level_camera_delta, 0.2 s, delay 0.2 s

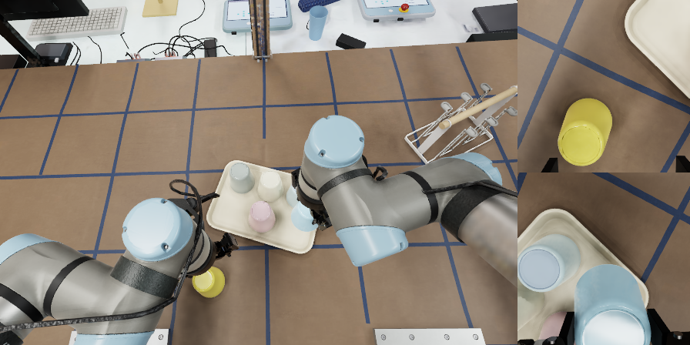R 85 644 196, 0 100 0, 47 0 -88, 61. L -142 643 77, 0 100 -1, 88 0 47, 87. Camera 795, -5 91 42, 100 5 0

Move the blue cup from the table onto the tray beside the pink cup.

R488511497500500500459 L488511487500500500501
